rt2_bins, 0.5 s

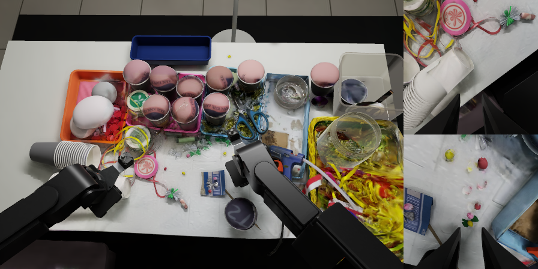R 533 -101 33, 0 -1 -100, 43 -90 1, 27. L 452 230 128, 7 -7 -100, -68 -73 0, 28. Camera 308 -28 932, 35 5 -93, 4 -100 -4

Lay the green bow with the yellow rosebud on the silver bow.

0 129 126 119 129 128 124 184 128 128 128 128 128 128 183
